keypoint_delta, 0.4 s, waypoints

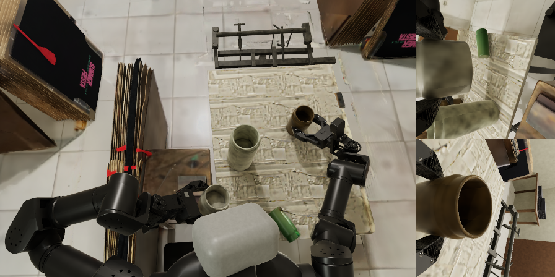R 382 1191 561, -56 42 71, 79 0 62, 79. L 19 964 175, 65 73 22, -36 4 93, 84. Camera 1258, 0 93 37, 100 0 0

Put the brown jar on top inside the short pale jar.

R500463500532500524468501474 L500500500515499462485502538
